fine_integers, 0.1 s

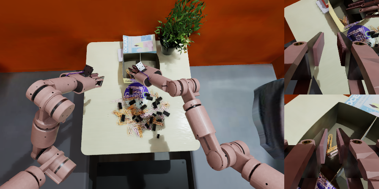R 641 37 89, 59 44 -68, 59 -81 -1, 14. L 545 173 209, 48 -27 -83, -48 -88 1, 20. Camera 207 23 943, 33 -3 -94, -3 -100 2
64083,3725,8936,-25387,-8240,-10975,1371,54518,17278,20867,27822,-7064,8395,2039

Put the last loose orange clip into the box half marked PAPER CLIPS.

62997,2868,10523,-25404,-8223,-10992,2102,54516,17274,20867,27823,-7048,8393,2184
